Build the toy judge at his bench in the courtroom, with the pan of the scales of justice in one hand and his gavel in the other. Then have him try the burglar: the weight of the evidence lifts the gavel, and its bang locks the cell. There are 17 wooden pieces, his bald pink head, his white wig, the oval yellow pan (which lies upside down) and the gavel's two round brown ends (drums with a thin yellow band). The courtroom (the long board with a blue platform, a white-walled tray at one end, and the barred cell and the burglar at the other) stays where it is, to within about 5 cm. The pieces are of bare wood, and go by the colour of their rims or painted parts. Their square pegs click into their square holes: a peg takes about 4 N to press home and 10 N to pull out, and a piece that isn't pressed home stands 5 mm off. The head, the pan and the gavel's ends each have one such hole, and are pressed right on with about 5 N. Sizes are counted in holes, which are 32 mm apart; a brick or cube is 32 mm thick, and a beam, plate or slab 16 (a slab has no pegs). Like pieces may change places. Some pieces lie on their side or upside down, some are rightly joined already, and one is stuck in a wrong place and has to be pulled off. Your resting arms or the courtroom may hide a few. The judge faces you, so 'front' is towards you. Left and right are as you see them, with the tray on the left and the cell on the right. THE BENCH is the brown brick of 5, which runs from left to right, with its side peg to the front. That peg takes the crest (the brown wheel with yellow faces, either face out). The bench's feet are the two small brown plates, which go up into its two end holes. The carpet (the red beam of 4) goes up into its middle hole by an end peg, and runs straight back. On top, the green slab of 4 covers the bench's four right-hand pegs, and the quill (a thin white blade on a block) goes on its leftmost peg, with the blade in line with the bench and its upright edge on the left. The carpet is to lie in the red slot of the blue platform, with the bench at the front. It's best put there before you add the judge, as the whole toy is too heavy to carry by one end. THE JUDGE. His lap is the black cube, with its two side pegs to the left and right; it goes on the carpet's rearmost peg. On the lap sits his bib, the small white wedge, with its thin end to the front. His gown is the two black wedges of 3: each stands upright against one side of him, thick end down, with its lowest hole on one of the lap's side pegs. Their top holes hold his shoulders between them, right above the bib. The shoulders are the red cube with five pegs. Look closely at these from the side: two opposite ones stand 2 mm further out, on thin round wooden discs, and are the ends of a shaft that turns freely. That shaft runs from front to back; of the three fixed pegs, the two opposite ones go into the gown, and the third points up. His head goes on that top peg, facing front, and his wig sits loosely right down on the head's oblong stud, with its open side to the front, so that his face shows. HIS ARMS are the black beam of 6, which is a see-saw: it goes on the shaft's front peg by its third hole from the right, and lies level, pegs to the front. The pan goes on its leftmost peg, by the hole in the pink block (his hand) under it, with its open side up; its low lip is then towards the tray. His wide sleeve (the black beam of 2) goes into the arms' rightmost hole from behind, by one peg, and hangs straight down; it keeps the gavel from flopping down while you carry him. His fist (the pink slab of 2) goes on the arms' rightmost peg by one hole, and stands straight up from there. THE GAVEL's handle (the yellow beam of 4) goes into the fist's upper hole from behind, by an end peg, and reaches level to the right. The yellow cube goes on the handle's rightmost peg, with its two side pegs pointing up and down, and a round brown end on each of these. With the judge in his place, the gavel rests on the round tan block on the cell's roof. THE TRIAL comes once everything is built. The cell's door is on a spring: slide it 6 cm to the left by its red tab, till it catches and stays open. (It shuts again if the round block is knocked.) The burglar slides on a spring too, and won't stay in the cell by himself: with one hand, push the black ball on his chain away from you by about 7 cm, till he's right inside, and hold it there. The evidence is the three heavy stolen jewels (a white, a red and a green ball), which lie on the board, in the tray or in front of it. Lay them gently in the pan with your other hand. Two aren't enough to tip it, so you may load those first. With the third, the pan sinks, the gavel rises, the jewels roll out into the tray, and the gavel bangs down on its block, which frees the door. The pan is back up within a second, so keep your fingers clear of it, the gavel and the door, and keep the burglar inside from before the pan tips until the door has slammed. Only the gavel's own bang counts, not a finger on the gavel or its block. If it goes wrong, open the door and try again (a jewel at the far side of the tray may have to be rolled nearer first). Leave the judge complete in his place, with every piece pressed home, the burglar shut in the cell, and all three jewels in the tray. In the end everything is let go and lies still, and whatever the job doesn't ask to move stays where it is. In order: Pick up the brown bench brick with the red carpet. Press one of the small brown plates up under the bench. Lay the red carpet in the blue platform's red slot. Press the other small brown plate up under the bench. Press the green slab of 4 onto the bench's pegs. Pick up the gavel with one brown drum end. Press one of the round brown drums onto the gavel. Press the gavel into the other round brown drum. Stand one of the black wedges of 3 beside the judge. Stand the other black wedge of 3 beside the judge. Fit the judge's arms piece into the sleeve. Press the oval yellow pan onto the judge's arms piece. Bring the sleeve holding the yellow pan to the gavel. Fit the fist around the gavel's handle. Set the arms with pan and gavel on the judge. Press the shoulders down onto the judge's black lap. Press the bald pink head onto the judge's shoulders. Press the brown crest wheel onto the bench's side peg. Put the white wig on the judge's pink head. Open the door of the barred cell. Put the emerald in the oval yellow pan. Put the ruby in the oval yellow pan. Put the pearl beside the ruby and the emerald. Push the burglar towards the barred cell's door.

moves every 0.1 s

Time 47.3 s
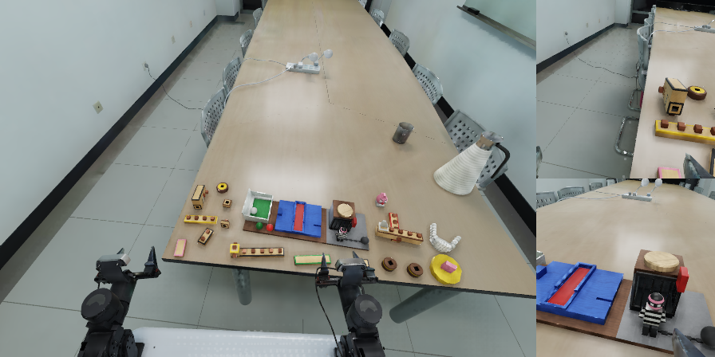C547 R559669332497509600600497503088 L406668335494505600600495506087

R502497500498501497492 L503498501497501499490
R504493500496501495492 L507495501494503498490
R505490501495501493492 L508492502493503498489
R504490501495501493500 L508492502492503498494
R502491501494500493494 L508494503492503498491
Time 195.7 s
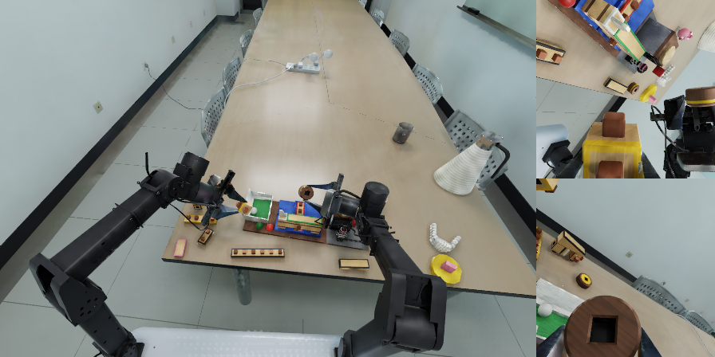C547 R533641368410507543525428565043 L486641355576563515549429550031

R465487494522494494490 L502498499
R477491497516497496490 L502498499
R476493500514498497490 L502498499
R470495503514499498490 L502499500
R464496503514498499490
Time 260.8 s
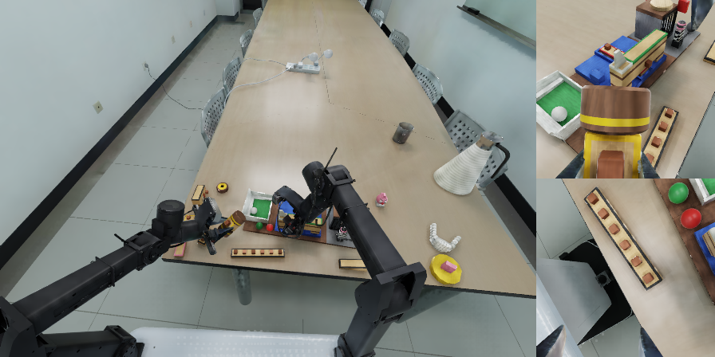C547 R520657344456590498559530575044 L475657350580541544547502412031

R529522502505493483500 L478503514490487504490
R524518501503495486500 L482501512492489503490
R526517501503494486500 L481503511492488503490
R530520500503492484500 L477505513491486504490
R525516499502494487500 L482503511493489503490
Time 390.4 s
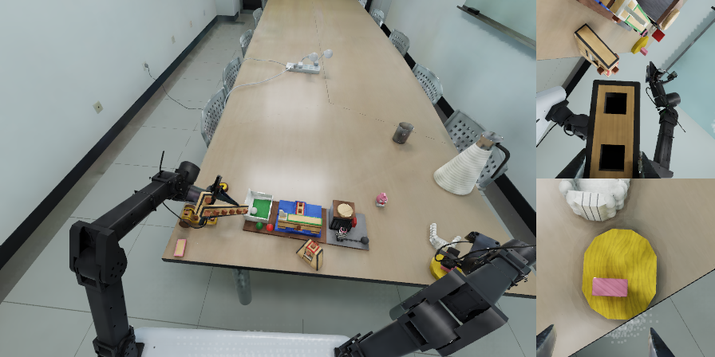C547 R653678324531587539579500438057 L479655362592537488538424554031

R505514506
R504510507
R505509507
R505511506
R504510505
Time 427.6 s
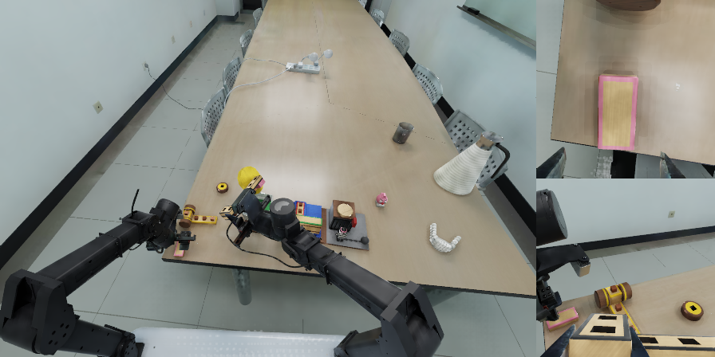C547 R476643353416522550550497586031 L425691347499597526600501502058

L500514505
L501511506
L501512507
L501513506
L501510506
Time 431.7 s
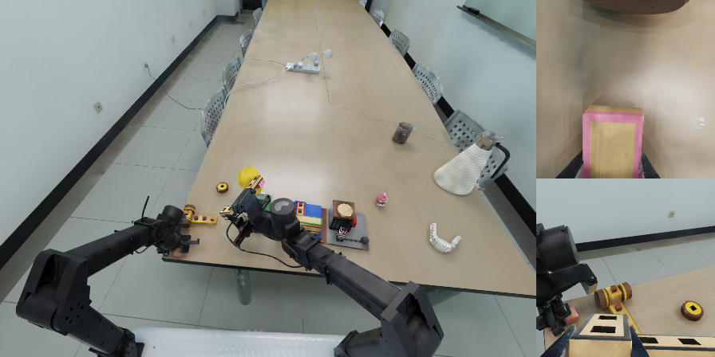C547 R476643353416522550550497586031 L425702351498597526600501502031

L501499501501500499469
L501499501501500499469
L502499501500500499469
L501499501
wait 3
R500490501 L501490500
R499481502 L501481500
R499471502 L502467501
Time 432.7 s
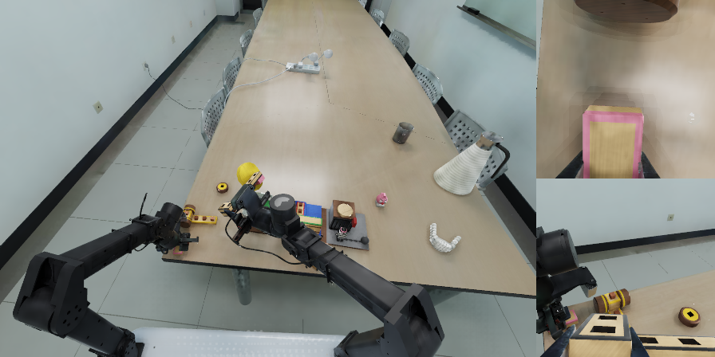C547 R476637354416521550550496586031 L425698351499596526600500502031

R500468500 L502458502
R501474498 L508465512500501500490
R502482498 L514477521
R502489498 L516487523499502500490
R502492498 L517491524
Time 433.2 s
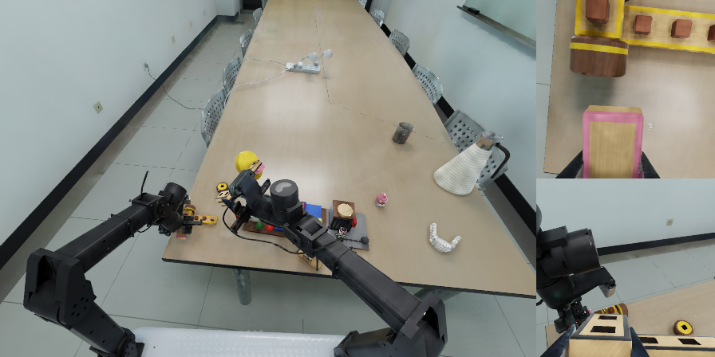C547 R476625353416521550550496586031 L430685361500596527600500500031

R502492499 L519492527499501501490
R501493499 L520493528499501501490
R501497499 L521495527499502501490
L521498527
R501503500 L522499528500501501490
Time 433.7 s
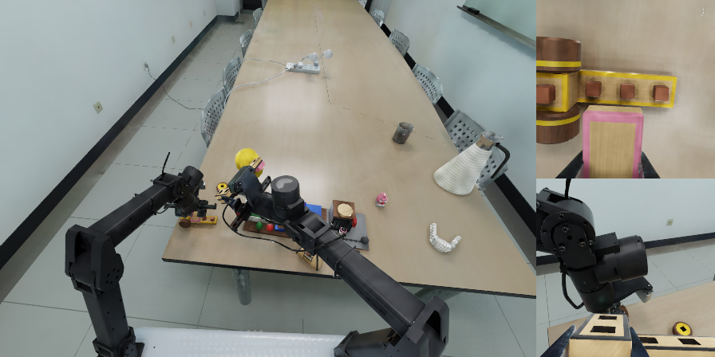C547 R476623353416521550550496586031 L441682375501596527600500496031

R501502500 L523503526500501501490
L522506523
L519507519499501501490
L511504511
L504508504
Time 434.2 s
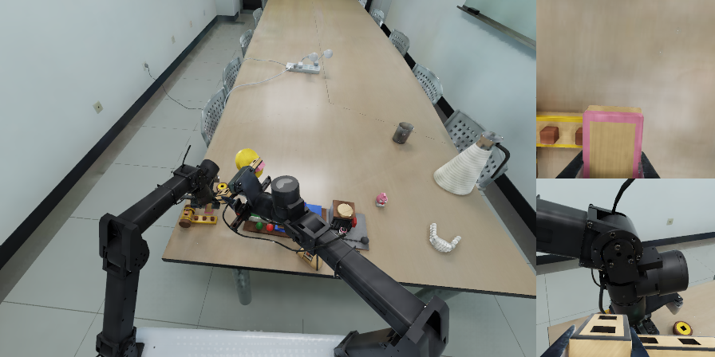C547 R476623353416522550550496586031 L450685384502597526600500494031

L501513501
L500515502
L501513503
L501508503
L501507502
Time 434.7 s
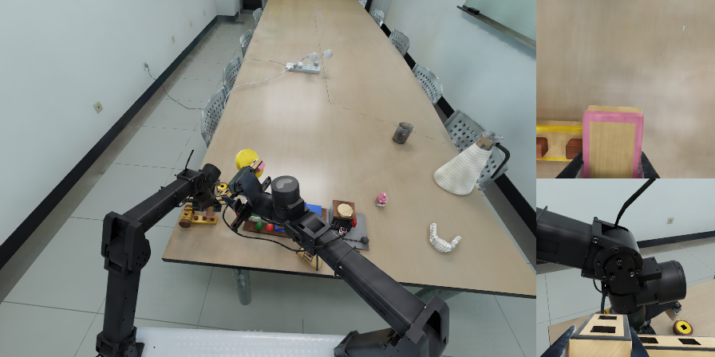C547 R476623353416522550550496586031 L450690384501597525600500494031

L500508501
L500509501
L500509501
L500507501
L500503501
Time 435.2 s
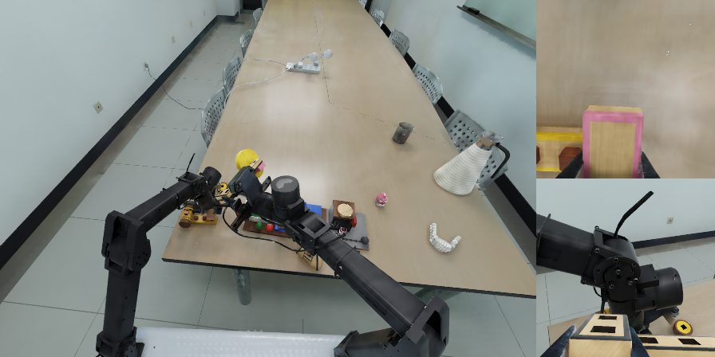C547 R476623353416522550550496586031 L450694384501597525600500494031

hold
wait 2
L499503501
L499505500498499500490
L500505500
L500504499
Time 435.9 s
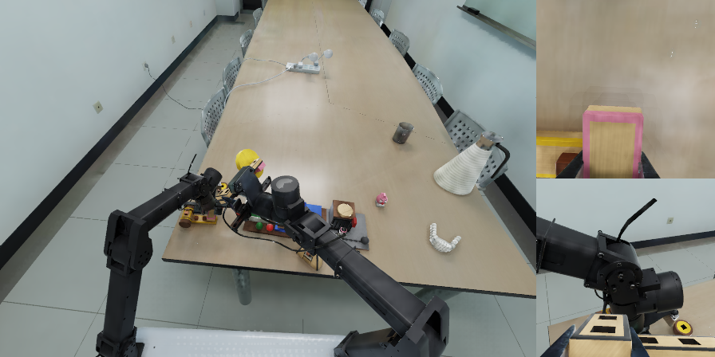C547 R476623353416522550550496586031 L450695384500597524600501494031

L500502499
L501502500
L501502500
L501502500
L499502499
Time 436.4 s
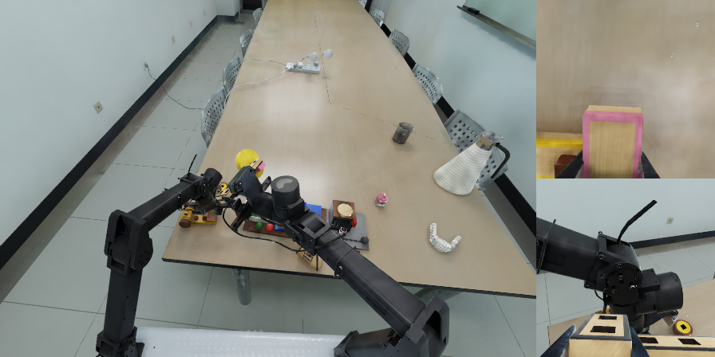C547 R476623353416522550550496586031 L450696384500597524600501494031

L498502498
L499502497
L501500496
L503498498
L504499500
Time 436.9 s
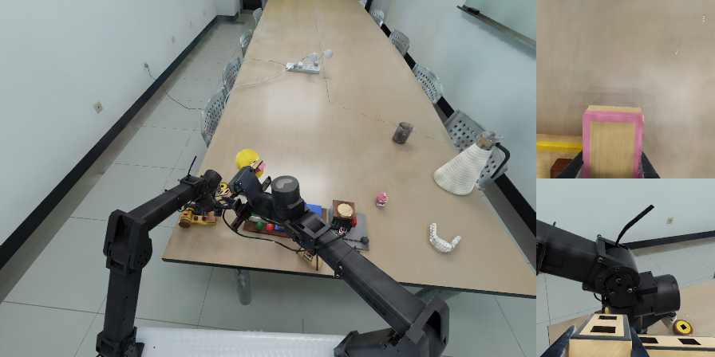C547 R476623353416522550550496586031 L450697384501597524600501495031

L500499501
L499499502
L498500500
L497500498
L499500496
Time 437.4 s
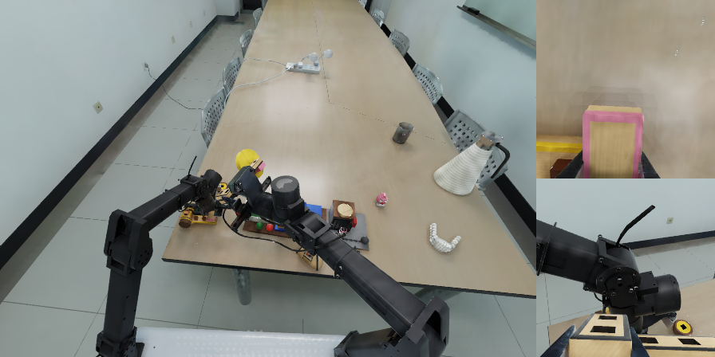C547 R476623353416522550550496586031 L450697384501597524600500495031

L501499495
L502500496
L502500498
L500500500
L499500501
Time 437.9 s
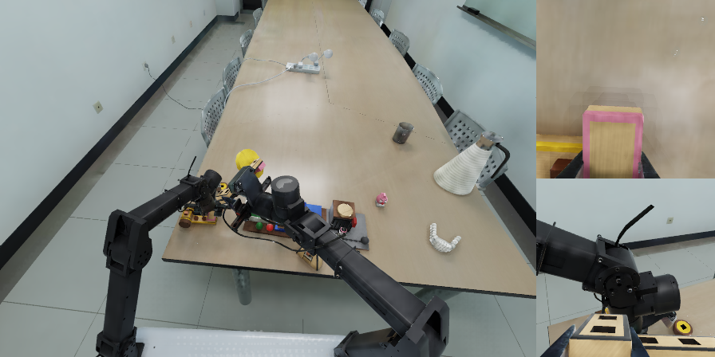C547 R476623353416522550550496586031 L450697384501597524600500495031

L499505499499500501490
L499509497498500501490
L499509497
L499511496497500501490
L498512495497500501490
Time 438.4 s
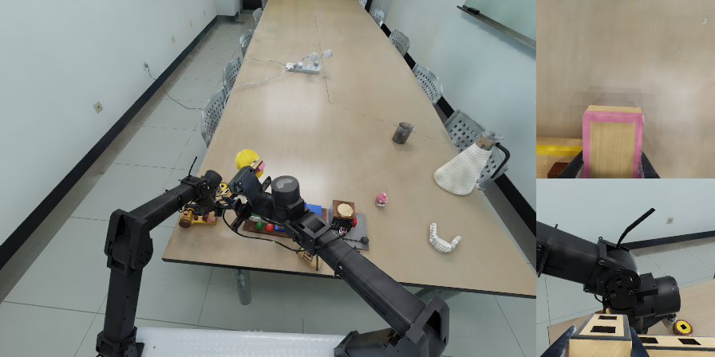C547 R476623353416522550550496586031 L450698384501597524600500495031

L498514494496500502490
L498514493496500502490
L497513493496500502490
L497514492495500502490
L498514492495500501490
L499513492495500501490
L499513492496500501490
L498513492496500501490
L498513493496500502490
L498513493495500502490
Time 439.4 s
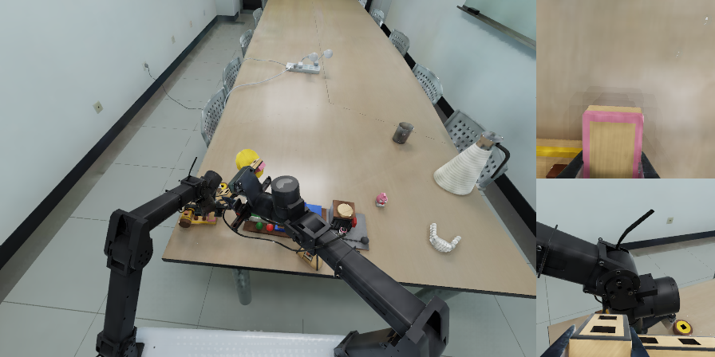C547 R476623353416522550550496586031 L450699384501597524600500495031

L497513493495500502490
L497513493496500501490
L498513493496500501490
L498513493496500501490
L498513492496501502490
L499513492496501502490
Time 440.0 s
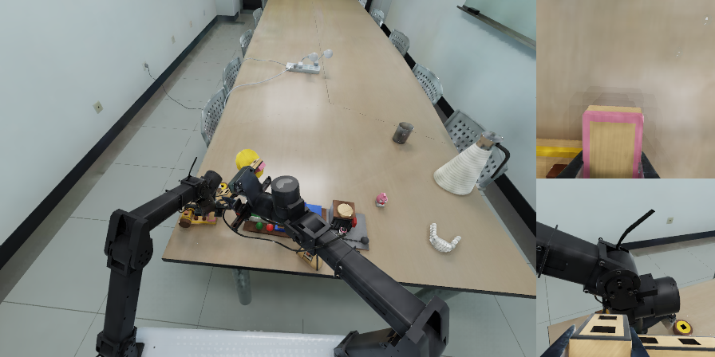C547 R476623353416522550550496586031 L450699384501597524600500495031

L499509495497500501490
L498505497
L499503499499500501490
L500501499
L499502499
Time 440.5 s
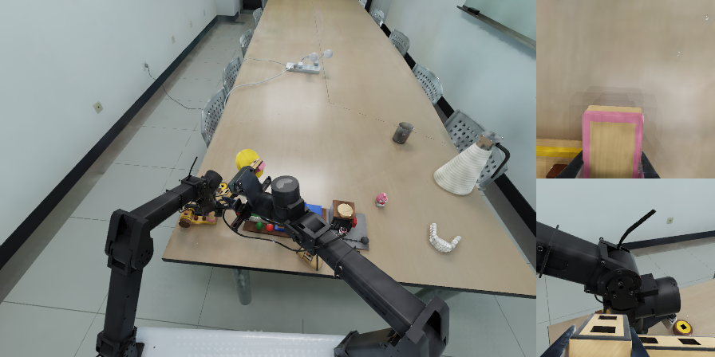C547 R476623353416522550550496586031 L450699384501597524600501495031

L499502499
R499494502496500501490 L499502499
R499488504492500501490 L499502499
R500484506487500502490 L499502499
R501486506482500501490 L499502499
R502497505478501501490 L499502499
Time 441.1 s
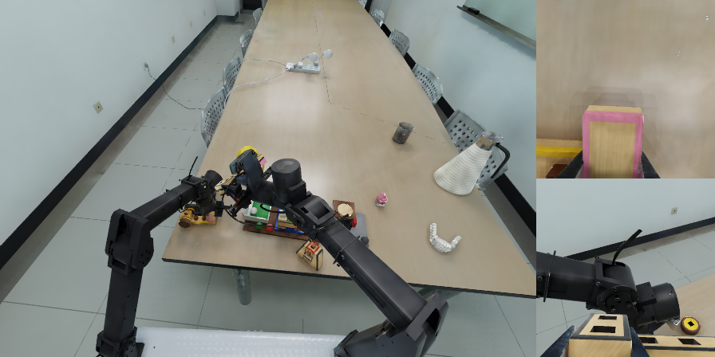C547 R477614356416527548552511585031 L450699384500597523600501495031

R502507503476501501490 L499502499
R502517503475501502490 L499502499
R502520503476502502490 L499502499
R503521503477502502490 L499502499
R503521502477503502490
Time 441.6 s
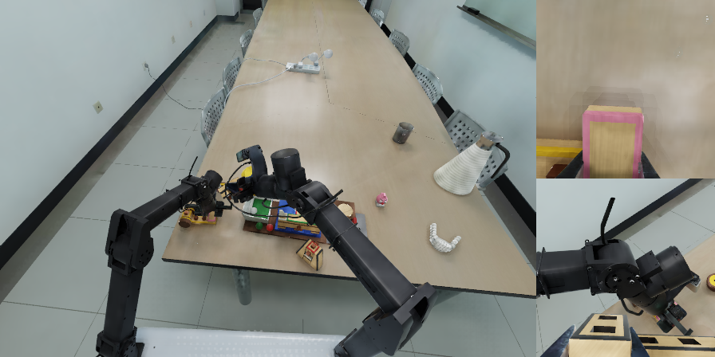C547 R479620359418539541555541573031 L450699384500597523600501495031

R503521502477503503490
R503521501477503503490 L499502500
R504522501477503503490 L499501500
R504522501477504503490
R504523500477504503490
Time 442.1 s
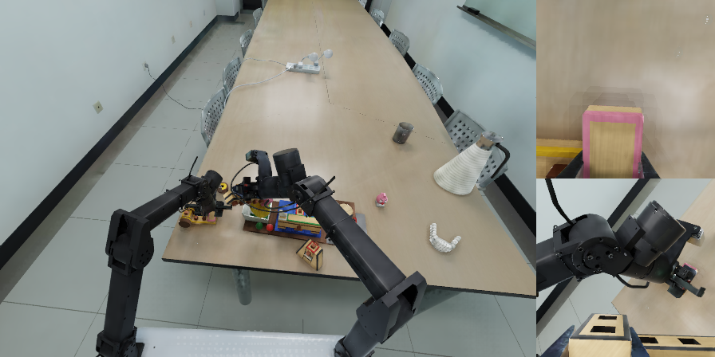C547 R482629360419548533558564550031 L450699384500597523600501495031

R504522499477504503490
R504522499477504503490
R504522498477505503490
R505521498476505503490
R505521497476505503490
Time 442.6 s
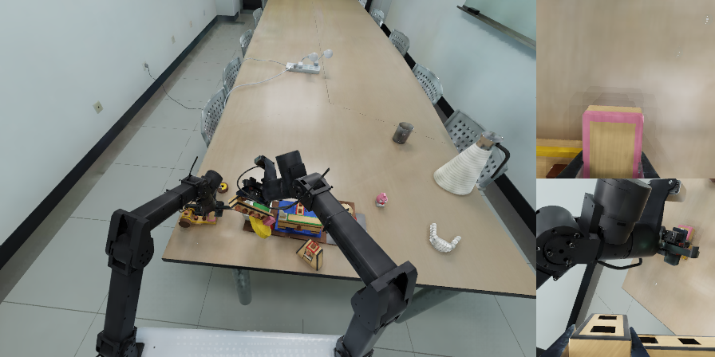C547 R485638362420554525559578521031 L450699384500597523600501495031

R505523496476505503490
R505521496476505503490
R505521495476506503490
R506521495476506502490
R505519494476506503490 L501493498501503501490
